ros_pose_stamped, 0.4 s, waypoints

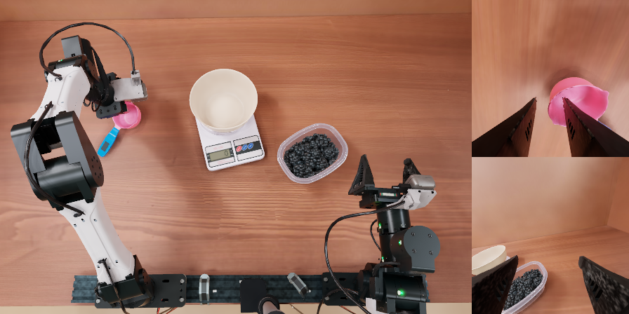R 242 -263 207, 100 -3 -3, -3 -98 -18, 92. L 467 336 39, 22 -16 -96, -96 -20 -18, 42. Camera 28 24 902, 31 2 -95, -1 -100 -2
right_pose: {position: {x: 0.2418, y: -0.2632, z: 0.2068}, orientation: {x: -0.713, y: 0.073, z: -0.695, w: 0.054}}
right_gripper: {position: 0.0916}
left_pose: {position: {x: 0.4667, y: 0.3358, z: 0.0391}, orientation: {x: -0.764, y: 0.631, z: -0.137, w: 0.008}}
left_gripper: {position: 0.0417}

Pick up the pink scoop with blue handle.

right_pose: {position: {x: 0.2418, y: -0.2632, z: 0.2069}, orientation: {x: -0.713, y: 0.073, z: -0.696, w: 0.054}}
left_pose: {position: {x: 0.4670, y: 0.3362, z: 0.0399}, orientation: {x: -0.763, y: 0.632, z: -0.137, w: 0.009}}
left_gripper: {position: 0.0000}
